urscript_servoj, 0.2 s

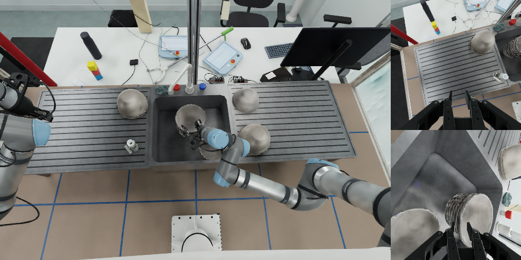R joints 33 -46 95 -75 90 -48, 561 -21 200, 49 22 -85, 75 38 53, 36. L joints -93 -113 -122 -42 -136 11, 513 599 482, 11 2 -99, -24 -97 -5, 35. Camera 164 29 1186, 37 -3 -93, -3 -100 2
servoj([0.5786, -0.8066, 1.6590, -1.3140, 1.5688, -0.8400]) # right
rq_move(151) # right
servoj([-1.6310, -1.9674, -2.1301, -0.7372, -2.3650, 0.1906]) # left
rq_move(153) # left

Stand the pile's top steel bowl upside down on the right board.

servoj([0.5768, -0.7988, 1.6411, -1.3104, 1.5660, -0.8453]) # right
rq_move(254) # right
rq_move(152) # left
